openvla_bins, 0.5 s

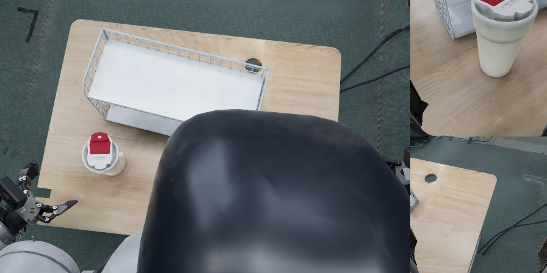R 393 0 882, -17 -87 47, 98 -17 4, 121. L -347 104 1003, 66 -66 36, 74 66 -15, 121. Camera 1147, 0 -22 -98

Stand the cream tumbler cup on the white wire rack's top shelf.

128 128 128 128 128 128 255 144 131 148 138 137 132 255
